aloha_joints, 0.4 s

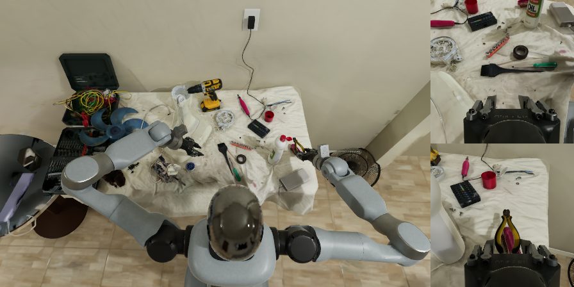R joints -131 0 80 113 89 -30 7, 516 -377 76, 70 19 -69, 26 -96 0, 47. L joints 112 35 -62 -106 -80 26 35, 474 137 131, 19 -54 -82, -94 -34 1, 42. Camera -160 33 1273, 51 3 -86, 2 -100 -2
[1.950, 0.617, -1.086, -1.843, -1.400, 0.454, 0.610, 0.41, -2.290, -0.002, 1.392, 1.970, 1.550, -0.528, 0.127, 0.46]

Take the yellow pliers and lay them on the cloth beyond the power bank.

[1.950, 0.617, -1.086, -1.843, -1.400, 0.454, 0.610, 0.41, -2.373, -0.225, 1.361, 1.830, 1.724, -0.355, 0.260, 0.01]
